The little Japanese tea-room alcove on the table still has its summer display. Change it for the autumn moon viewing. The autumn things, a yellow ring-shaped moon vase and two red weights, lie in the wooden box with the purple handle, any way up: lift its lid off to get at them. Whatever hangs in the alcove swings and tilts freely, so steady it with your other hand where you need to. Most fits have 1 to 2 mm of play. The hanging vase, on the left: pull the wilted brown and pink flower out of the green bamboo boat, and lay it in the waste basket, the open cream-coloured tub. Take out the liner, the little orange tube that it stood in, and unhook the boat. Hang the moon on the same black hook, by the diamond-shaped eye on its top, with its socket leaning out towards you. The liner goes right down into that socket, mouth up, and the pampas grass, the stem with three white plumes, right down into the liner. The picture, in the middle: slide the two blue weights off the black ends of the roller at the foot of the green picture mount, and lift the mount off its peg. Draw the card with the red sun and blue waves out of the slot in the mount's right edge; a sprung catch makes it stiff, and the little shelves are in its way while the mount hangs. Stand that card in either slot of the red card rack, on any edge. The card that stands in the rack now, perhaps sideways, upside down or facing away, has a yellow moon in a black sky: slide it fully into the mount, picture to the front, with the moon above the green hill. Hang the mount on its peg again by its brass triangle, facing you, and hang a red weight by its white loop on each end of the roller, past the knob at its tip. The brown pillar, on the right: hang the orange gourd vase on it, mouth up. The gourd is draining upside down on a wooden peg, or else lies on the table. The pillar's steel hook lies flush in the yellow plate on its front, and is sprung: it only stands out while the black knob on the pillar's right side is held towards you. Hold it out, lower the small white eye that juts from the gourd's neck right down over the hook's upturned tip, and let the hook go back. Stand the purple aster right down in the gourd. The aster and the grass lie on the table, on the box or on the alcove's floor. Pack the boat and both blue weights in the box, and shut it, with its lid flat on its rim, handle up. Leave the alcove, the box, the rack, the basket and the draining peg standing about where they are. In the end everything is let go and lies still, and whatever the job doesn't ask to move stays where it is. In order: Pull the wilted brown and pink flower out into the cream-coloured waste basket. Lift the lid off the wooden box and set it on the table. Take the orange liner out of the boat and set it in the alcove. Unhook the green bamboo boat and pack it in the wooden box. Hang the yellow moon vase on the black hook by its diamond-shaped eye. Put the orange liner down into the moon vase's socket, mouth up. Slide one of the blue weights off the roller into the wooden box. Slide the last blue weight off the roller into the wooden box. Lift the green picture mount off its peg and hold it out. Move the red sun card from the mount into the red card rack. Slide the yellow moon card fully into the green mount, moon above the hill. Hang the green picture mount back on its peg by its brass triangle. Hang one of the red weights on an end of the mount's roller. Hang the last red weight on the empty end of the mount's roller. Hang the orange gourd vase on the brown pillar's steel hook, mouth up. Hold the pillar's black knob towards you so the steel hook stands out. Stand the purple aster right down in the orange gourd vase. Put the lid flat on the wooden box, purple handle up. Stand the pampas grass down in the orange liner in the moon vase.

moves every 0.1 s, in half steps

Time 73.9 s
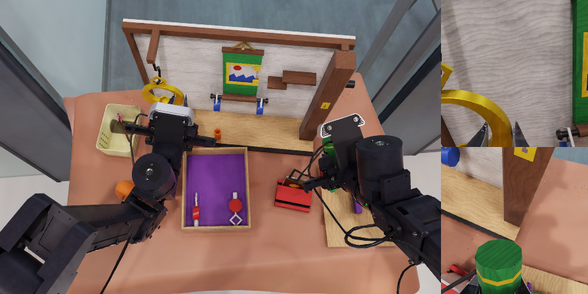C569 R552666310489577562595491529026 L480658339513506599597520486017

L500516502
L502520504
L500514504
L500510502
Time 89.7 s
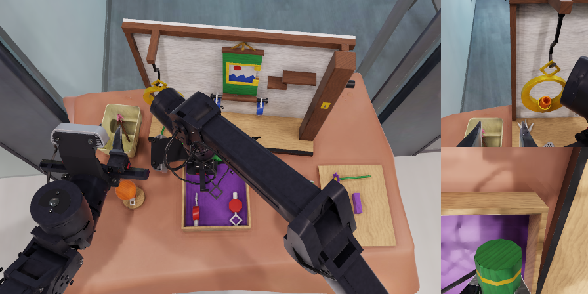C569 R491689317510599513494488599026 L453642315511530595599504487027

R504498494
R502498496
hold
hold
R500514500
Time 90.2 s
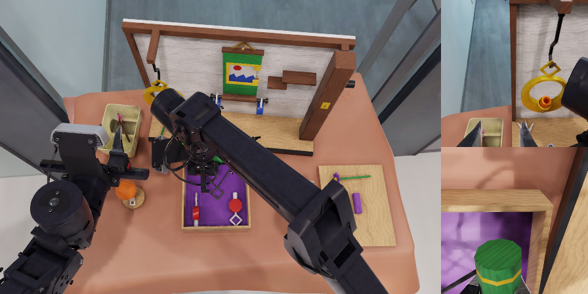C569 R491689316510599512494489599026 L453642315511530595599504487027

R500526500500502500490
R498520502
R498518504
R498520504
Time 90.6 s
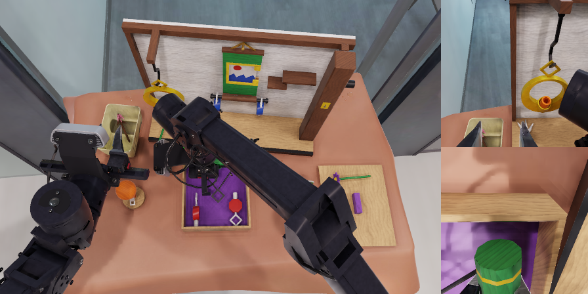C569 R491693316511599511494489599026 L453642315511530595599504487027

R498518504
R498516506
R500520504500504500490
R500520502
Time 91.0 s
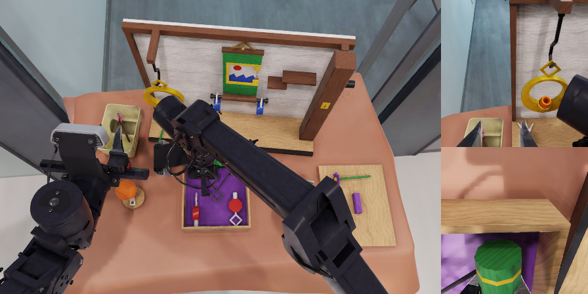C569 R491695316510599512494489599026 L453642315511530595599504487027

R502518502
R502516502
R502514502
R500510504
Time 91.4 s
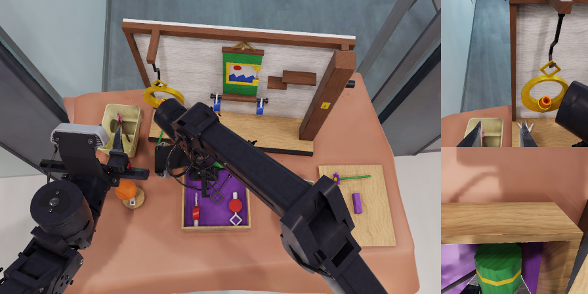C569 R491697316511599511495489599026 L453642315511530595599504487027

R500506504
R502506504
R502506504
R500504504
R500504502
hold
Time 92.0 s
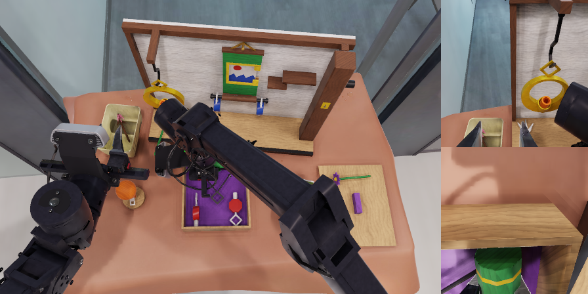C569 R491698316511599511495489599026 L453642315511530595599504487027

hold
hold
R500500500500500500514
R500500500500500500506
hold
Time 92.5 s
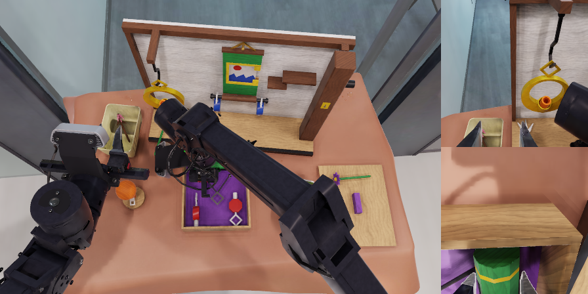C569 R491698316511599512496489599033 L453642315511530595599504487027

hold
hold
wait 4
R500480500
R500460500
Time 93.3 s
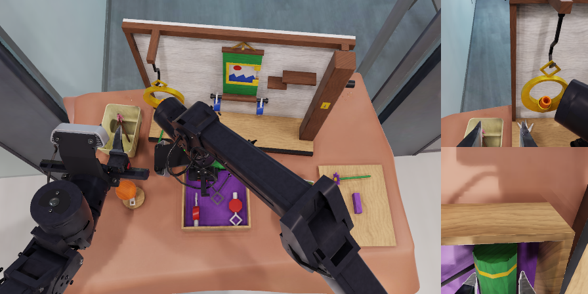C569 R491697317511599512496489599032 L453642315511530595599504487027

R502448496
R504446494
R512448495508510508500
R518450497517520517500
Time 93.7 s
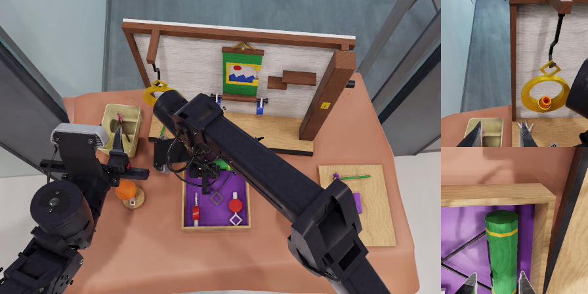C569 R493688315509599513499487599032 L453642315511530595599504487027

R520454509525526525500
R521458517529528527500
R529466515527528527500
R531468518527526527500
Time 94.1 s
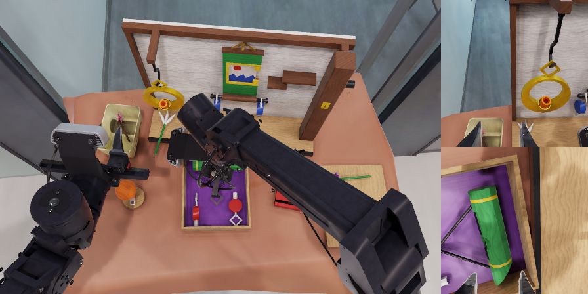C569 R500682316498596527519474595032 L453642315511530595599504487027

R531470518527526527500
R533472516527526527500
R533474516529526527500
R535472518529528527500
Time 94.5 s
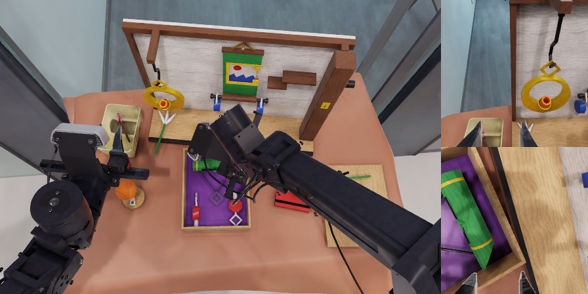C569 R508679316490590542539464585032 L453642315511530595599504487027

R535474518529528527500
R537474518529528527500
R537476518527526527500
R539474516527526527500
